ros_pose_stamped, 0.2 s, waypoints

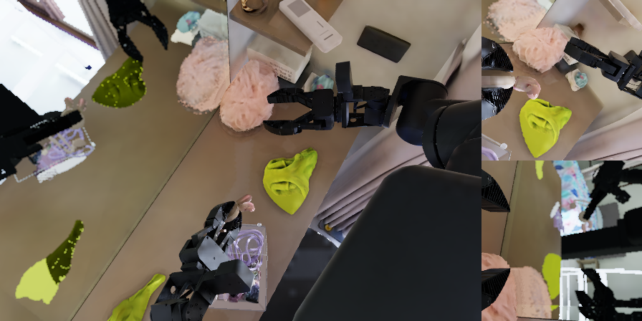R 315 -321 180, 87 40 -30, 37 -92 -15, 69. L 263 -66 189, 10 -87 -47, -79 21 -57, 16. Camera 174 42 909, 17 -28 -94, -86 -52 0
right_pose: {position: {x: 0.3146, y: -0.3209, z: 0.1805}, orientation: {x: -0.798, y: -0.109, z: -0.567, w: 0.171}}
right_gripper: {position: 0.0687}
left_pose: {position: {x: 0.2633, y: -0.0659, z: 0.1893}, orientation: {x: 0.406, y: -0.756, z: 0.478, w: 0.187}}
left_gripper: {position: 0.0159}

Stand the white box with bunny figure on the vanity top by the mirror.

right_pose: {position: {x: 0.3049, y: -0.3798, z: 0.1658}, orientation: {x: -0.810, y: -0.063, z: -0.574, w: 0.108}}
right_gripper: {position: 0.0612}
left_pose: {position: {x: 0.2475, y: -0.0469, z: 0.1877}, orientation: {x: 0.458, y: -0.757, z: 0.413, w: 0.216}}
left_gripper: {position: 0.0000}
